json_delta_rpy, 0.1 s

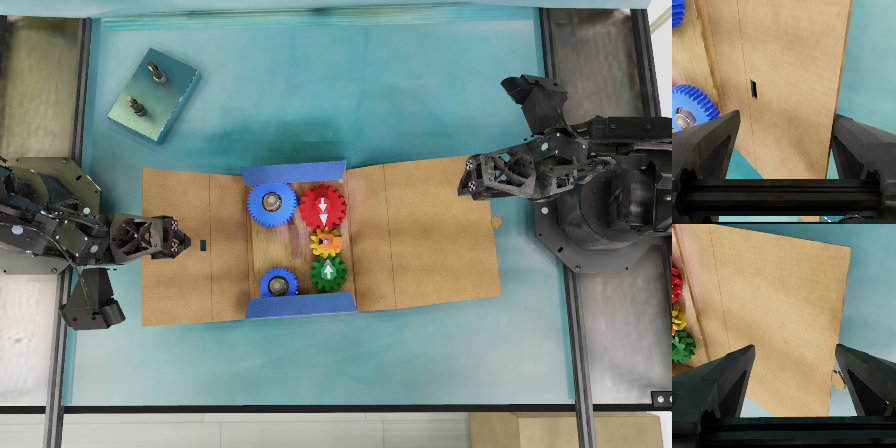R 16 -255 124, -3 36 -93, 6 -93 -36, 61. L -60 233 90, 4 -35 -94, -4 94 -35, 64. Camera -160 -29 823, 18 0 -98, 0 -100 0

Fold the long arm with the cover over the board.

{"right": {"grip": 0.95}, "left": {"position": {"x": 0.6, "y": -9.4, "z": 9.7}, "rotation": {"roll": -0.1, "pitch": 0.2, "yaw": -0.1}}}
